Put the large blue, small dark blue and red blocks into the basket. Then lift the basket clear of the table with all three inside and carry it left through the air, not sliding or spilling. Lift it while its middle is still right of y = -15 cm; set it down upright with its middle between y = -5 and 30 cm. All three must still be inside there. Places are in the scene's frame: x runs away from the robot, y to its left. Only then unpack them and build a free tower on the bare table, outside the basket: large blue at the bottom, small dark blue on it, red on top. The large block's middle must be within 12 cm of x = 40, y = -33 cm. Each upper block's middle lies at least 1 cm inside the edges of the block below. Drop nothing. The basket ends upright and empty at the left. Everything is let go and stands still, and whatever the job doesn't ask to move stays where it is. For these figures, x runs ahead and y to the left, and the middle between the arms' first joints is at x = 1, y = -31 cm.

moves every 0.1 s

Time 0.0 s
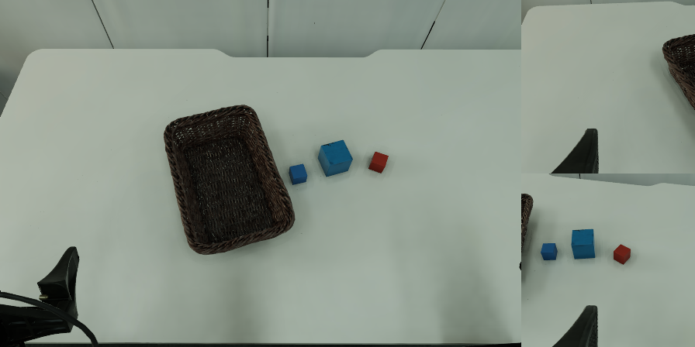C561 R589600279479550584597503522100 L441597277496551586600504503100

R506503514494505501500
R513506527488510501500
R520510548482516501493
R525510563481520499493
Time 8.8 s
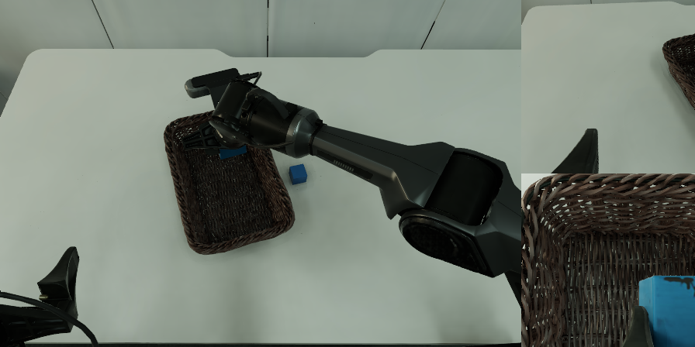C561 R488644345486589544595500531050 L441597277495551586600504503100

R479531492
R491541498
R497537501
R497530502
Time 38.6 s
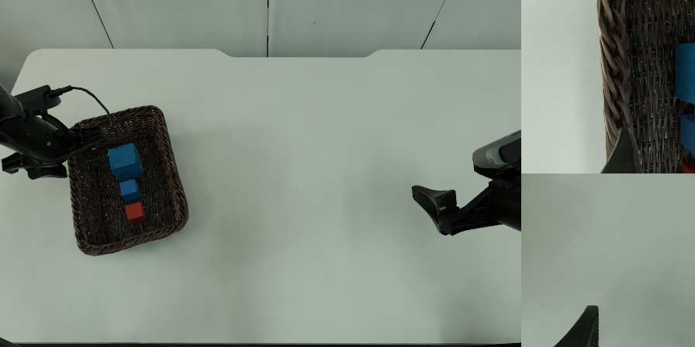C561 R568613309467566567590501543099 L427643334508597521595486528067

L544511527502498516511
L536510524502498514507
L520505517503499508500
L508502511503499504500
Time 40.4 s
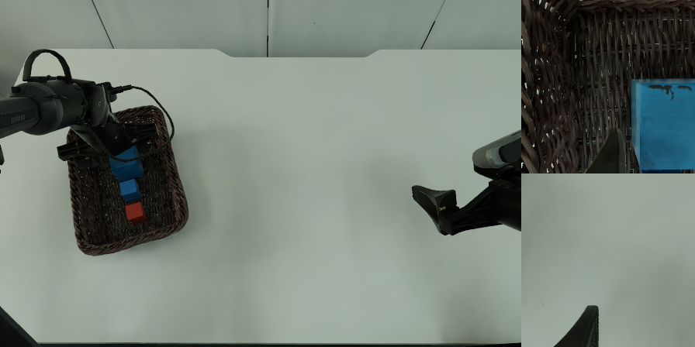C561 R568613309467566567590501543099 L438651342493597523595500530076

L497527505
L496521504
L496512501
L496506499
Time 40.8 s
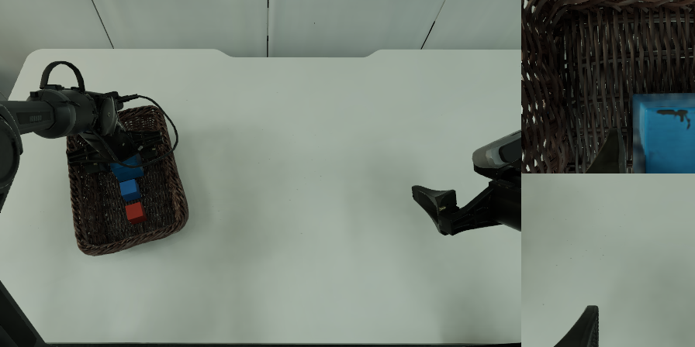C561 R568613309467566567590501543099 L438659344493597523595500530076

L497502499
L497501498
L497501498
L497501498
L497501498
L497501498
L498501498
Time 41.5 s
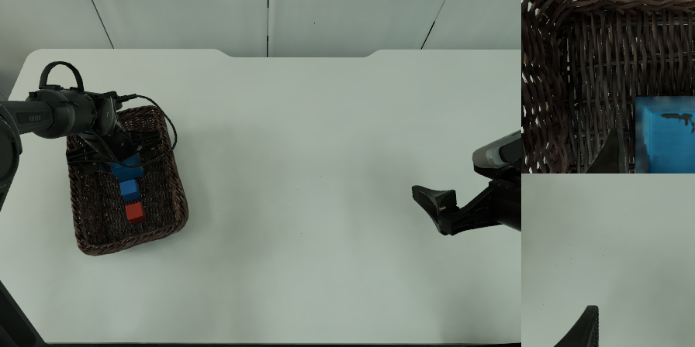C561 R568613309467566567590501543099 L437659344493597523595500531076

L500501498
L500501498
L500501498
hold
hold
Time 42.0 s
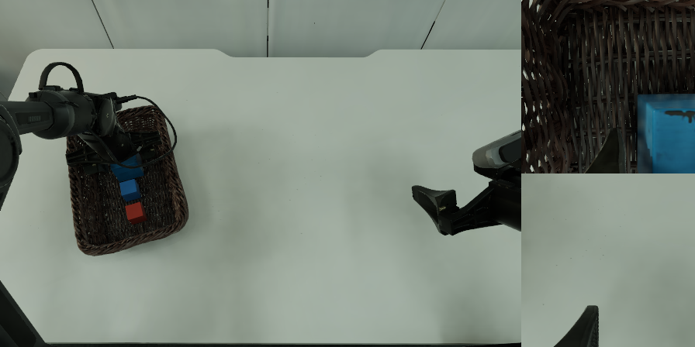C561 R568613309467566567590501543099 L437659344493597523595500531076

hold
hold
L500500500500501500460
L500500500500501500460
L500500500500500500460
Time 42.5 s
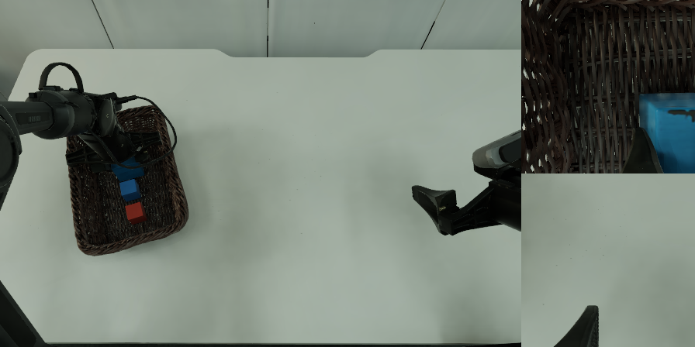C561 R568613309467566567590501543099 L437659344493597523595500531050

L500500500500500500460
L500500500500500500460
L500500500500500500460
L500485501
L500471501
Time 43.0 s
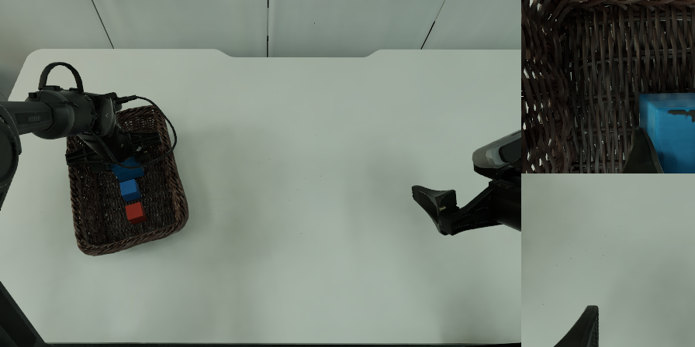C561 R568613309467566567590501543099 L437658344492597522595501530050

L501450500500501500490
L502435503501503500490
L510439501501507499490
L518450499501511499490
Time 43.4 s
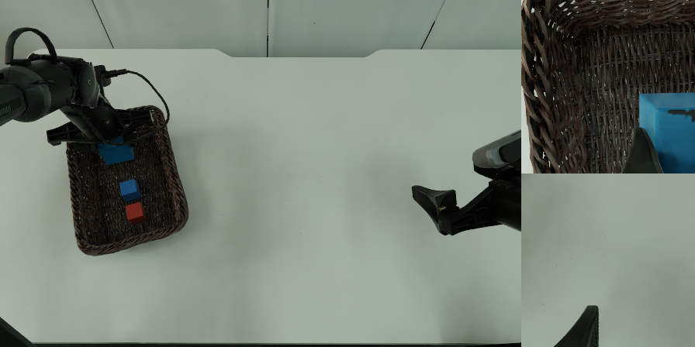C561 R568613309467566567590501543099 L437643344492597523596501527050

L535472494500514499490
L551487491500516499490
L565499489500517499490
L572507486500518499490
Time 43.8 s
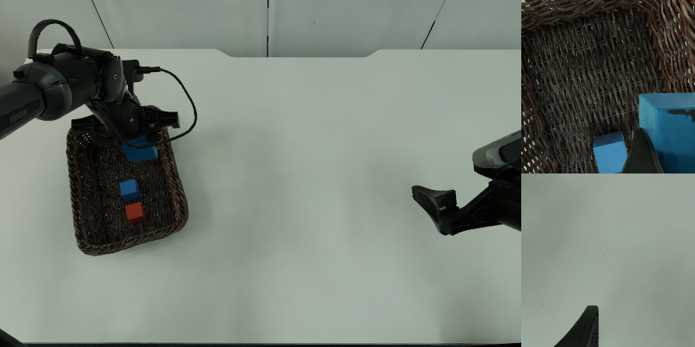C561 R568613309467566567590501543099 L454639341497597522600501507050

L575510486500517499490
L575512488501517499490
L574515488501517499490
L574515489501517499490
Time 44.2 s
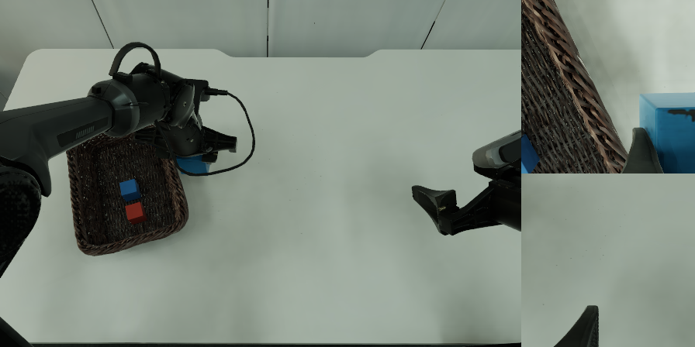C561 R568613309467566567590501543099 L478644336502598521599500487050

L575513490502518499490
L577512491503518499490
L573514492503517499490
L569516492502516499490
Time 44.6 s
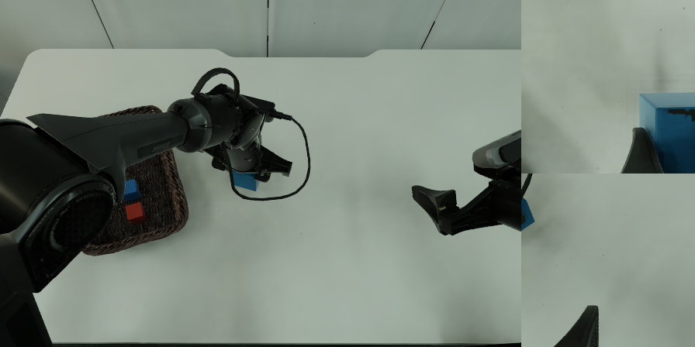C561 R568613309467566567590501543099 L499650333506598520595501469050

L550522495502513499490
L534526498502512498490
L518525501502508498490
L511522503502505499490
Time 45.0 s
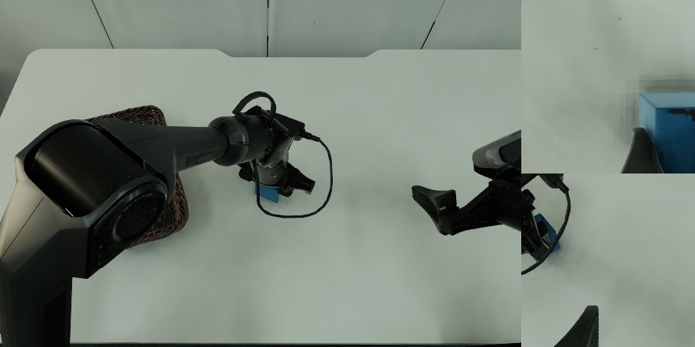C561 R568613309467566567590501543099 L510660332509598520590501457050

L507512502
L505505500
L505500500
L505498500
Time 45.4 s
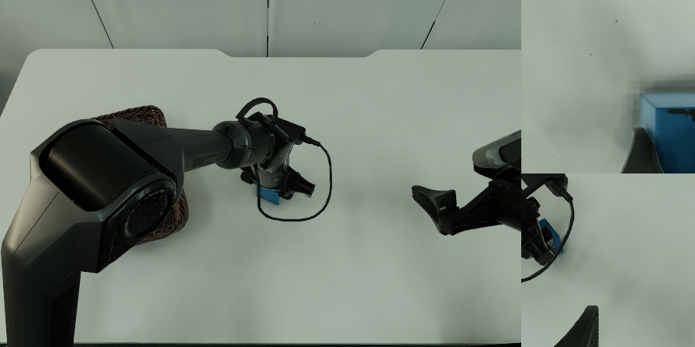C561 R568613309467566567590501543099 L511663332509598520590500456050

L505498500
L505498500
L504498500
L503498500
L502498501
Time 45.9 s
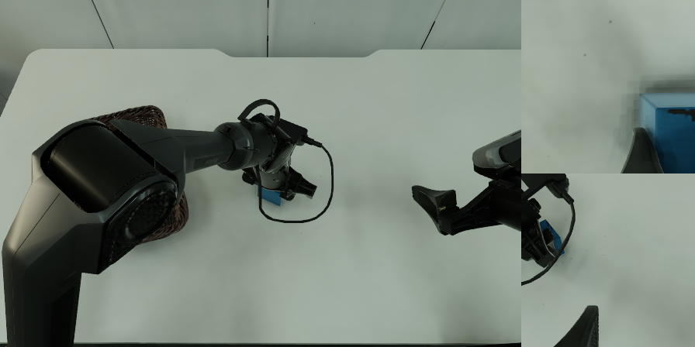C561 R568613309467566567590501543099 L512663332510597520589501455050

L502498501
hold
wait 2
L500499501500500499519
L500499501500500500519
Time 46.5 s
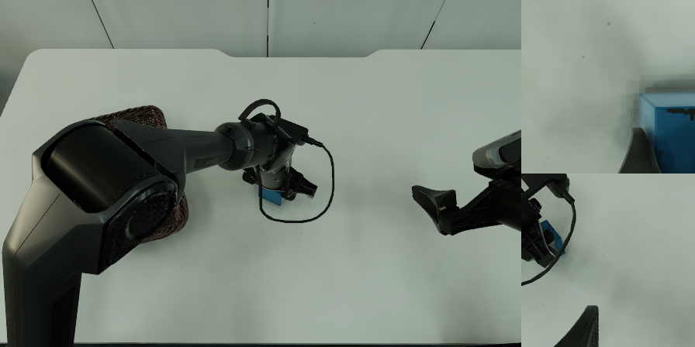C561 R568613309467566567590501543099 L512663332510597520589500455052

L500499501500500500515
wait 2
L498501499
L498501499
L499485499
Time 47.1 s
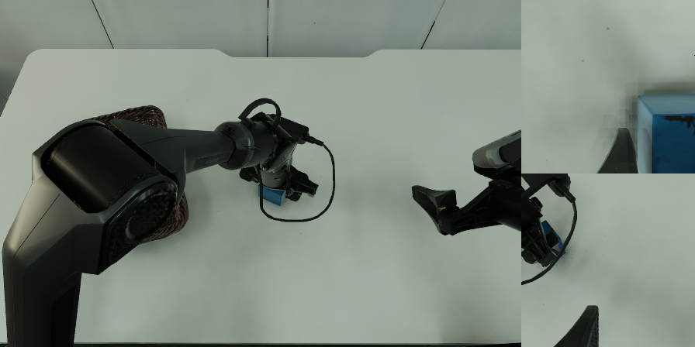C561 R568613309467566567590501543099 L512663333510597521589500455067

L499470499
L495457499500496500500
L493451499500492500500
L476462497499486500500
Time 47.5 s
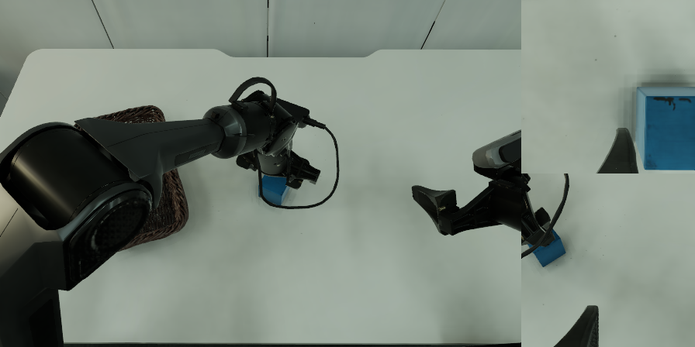C561 R568613309467566567590501543099 L512651333510597522590501457067

L459474495499482500500
L438489494498478501496
L422501493498476502500
L416505494499476501495
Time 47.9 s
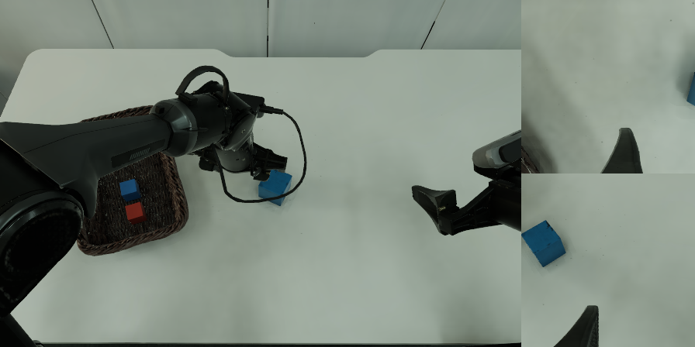C561 R568613309467566567590501543099 L492644330504597522598501481064

L417505495500476500500
L419504497501476500495
L420504496501476500500
L421504496501477500495
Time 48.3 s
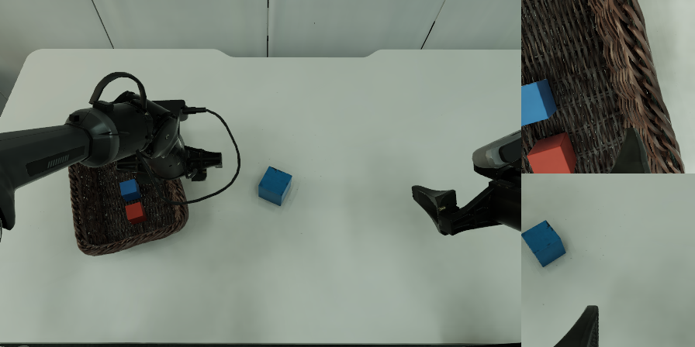C561 R568613309467566567590501543099 L465645328497597523600501509058

L422504495501478500500
L436503495501482500500
L449503495500486500500
L471502497500492500500
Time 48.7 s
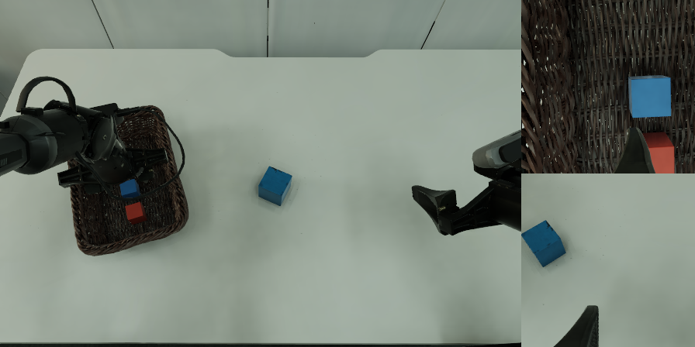C561 R568613309467566567590501543099 L444646326492597522595501530056

L487502498500496500500
L497501498
L499501498
L499502497
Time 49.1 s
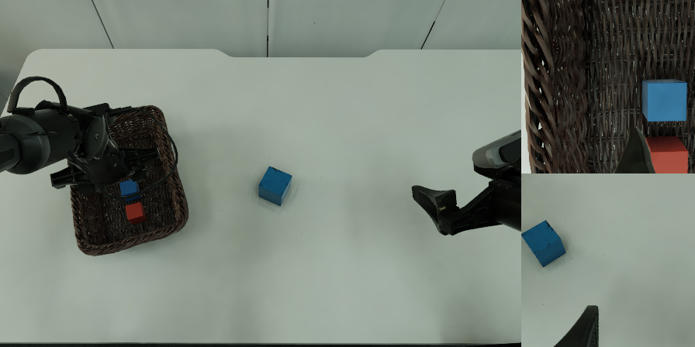C561 R568613309467566567590501543099 L442646326491597522595501531056

L499502497
L499501498
hold
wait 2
L499512503
